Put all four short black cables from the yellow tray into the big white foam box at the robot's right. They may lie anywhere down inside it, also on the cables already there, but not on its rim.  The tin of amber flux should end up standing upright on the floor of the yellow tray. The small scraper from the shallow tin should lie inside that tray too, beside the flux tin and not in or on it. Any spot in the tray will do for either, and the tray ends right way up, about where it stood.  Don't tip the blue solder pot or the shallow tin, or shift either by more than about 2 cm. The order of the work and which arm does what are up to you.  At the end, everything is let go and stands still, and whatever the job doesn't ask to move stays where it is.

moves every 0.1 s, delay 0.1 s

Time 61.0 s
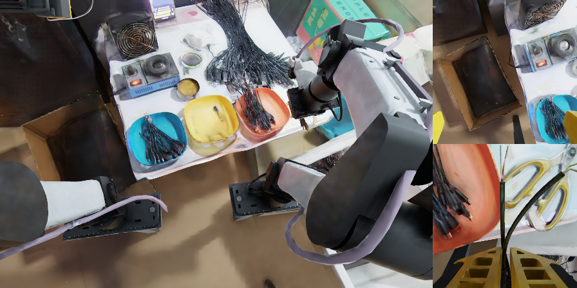C567 R561628327512596523597484517005 L427571335489587548599506511094

R527497491506501498496
R527497491506501498496
R526498489506501498496
R525498489506501497496
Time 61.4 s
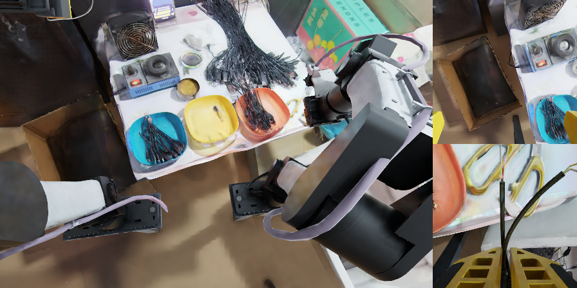C567 R570629324514596526598483511005 L427571335489587548599506511094

R524499487506500497496 L507505503499496498500
R524499487506500497496 L515510506497493497500
R524499486506500497496 L520515509496489495500
R523499486505500497496 L520518510495486495500
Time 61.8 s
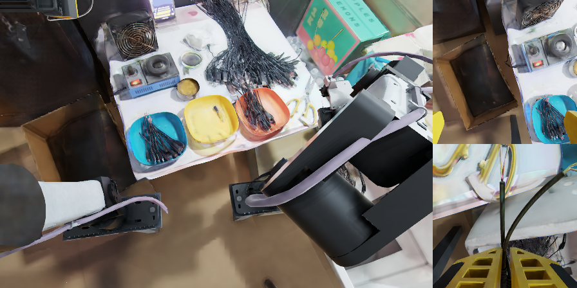C567 R579631318517594528598481505005 L431572336490588547599505513094

R522501484505500498496 L519520510494484495500
R522503483505501498496 L519520510494483495500
R521504482505501498496 L519520511495483495500
R520504482505500498496 L519520511495482495500
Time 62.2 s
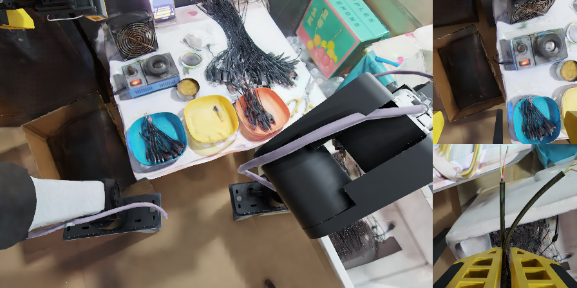C567 R587633312521593531598479498005 L439577339490591541597500522094

R521506481505501498496 L520521511495482495500
R522508480505501498496 L520522511494482495500
R523512479506502498496 L521522511494481495500
R524515479506502497496 L522522511494481495500
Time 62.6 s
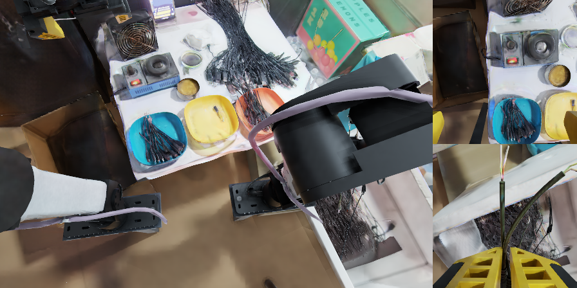C567 R595637304524592532597478491005 L447582343491593535593496535094

R515509488505500498496 L514515508496485497500
R512510490505500498496 L515515508497485497500
R516513489506502497496 L518515510497485497500
R517520486505502498496 L525519513496483496500
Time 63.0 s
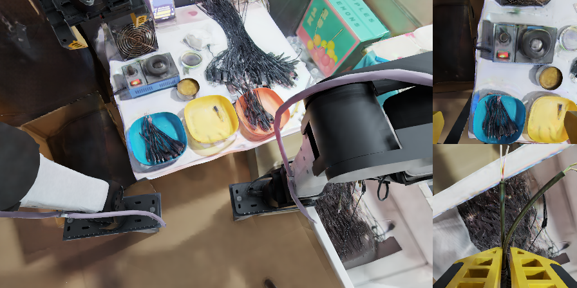C567 R602643298528590535596476487005 L453587345491595528588494548094

R514523487504501500496 L527521514495482495500
R513523490 L528518516496481494500
R513523491 L529515517497480494500
R512524492 L531515518498480493500
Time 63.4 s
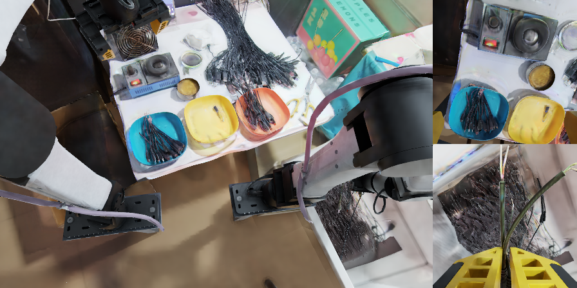C567 R607653293529589536596476483005 L462595348492598519579495561094

R511525493 L534517518497480492500
R510526495 L535519517496479492500
R510526496 L536521517496478491500
R509526497 L535526516495477490500
